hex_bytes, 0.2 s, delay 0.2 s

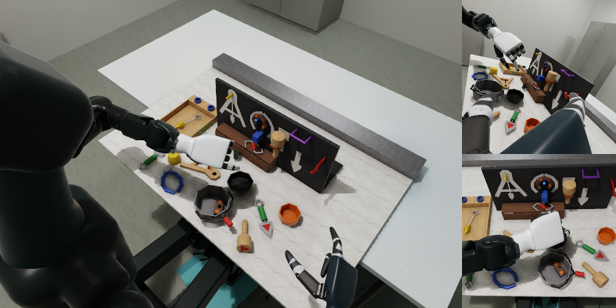R 185 684 310, -33 5 94, 87 -36 32, 95, tips -2 28 199, 4 137 199, -12 80 139, -35 88 135, -57 99 133. L -8 770 585, 43 86 28, 85 -28 -45, 61, tips -18 65 176, -8 177 172, 5 111 123, 28 117 119, 51 127 115. Camera 942, 0 77 63, 100 0 0

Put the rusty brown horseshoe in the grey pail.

80080080080080080000080080080080080080080080080080080080080080080096483182D7DD9118993677FD7E37ED7FE80D7FE800800800800800800800800800
